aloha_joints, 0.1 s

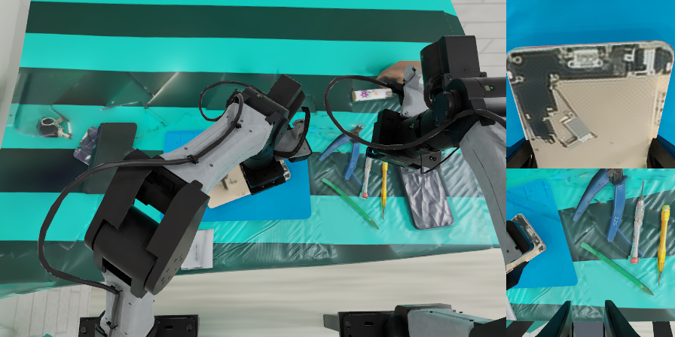R joints 1 86 76 -71 -16 15, 286 -178 171, 14 27 -95, -19 -94 -29, 21. L joints -35 118 82 -55 0 34, 306 17 22, -1 1 -100, -93 -36 1, 71. Camera 53 27 814, 31 -1 -95, -2 -100 0
[-0.612, 2.058, 1.435, -0.968, 0.003, 0.591, 0.72, 0.026, 1.500, 1.322, -1.245, -0.272, 0.254, 0.21]

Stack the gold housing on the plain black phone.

[-0.557, 1.983, 1.474, -1.078, 0.000, 0.586, 0.30, 0.026, 1.500, 1.322, -1.245, -0.272, 0.254, 0.22]
